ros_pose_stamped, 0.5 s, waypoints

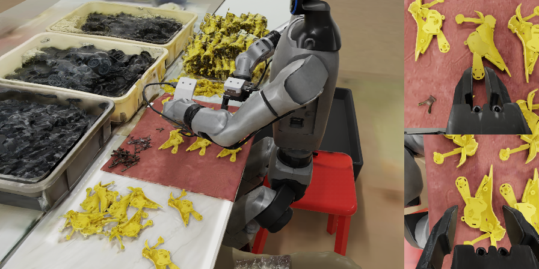R 164 -93 17, 8 54 -84, 99 -16 0, 56. L 299 -61 16, 4 -72 -69, -100 -2 -2, 15. Camera 51 863 687, 17 -78 -60, -98 -21 0
right_pose: {position: {x: 0.1645, y: -0.0933, z: 0.0167}, orientation: {x: -0.729, y: -0.623, z: -0.214, w: 0.184}}
right_gripper: {position: 0.0563}
left_pose: {position: {x: 0.2994, y: -0.0611, z: 0.0163}, orientation: {x: 0.655, y: -0.646, z: 0.288, w: 0.265}}
left_gripper: {position: 0.0150}

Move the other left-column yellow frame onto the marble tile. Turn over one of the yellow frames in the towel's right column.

right_pose: {position: {x: 0.1638, y: -0.0907, z: 0.0157}, orientation: {x: -0.727, y: -0.624, z: -0.217, w: 0.185}}
right_gripper: {position: 0.0572}
left_pose: {position: {x: 0.2974, y: -0.0603, z: 0.0130}, orientation: {x: 0.655, y: -0.649, z: 0.284, w: 0.264}}
left_gripper: {position: 0.0000}
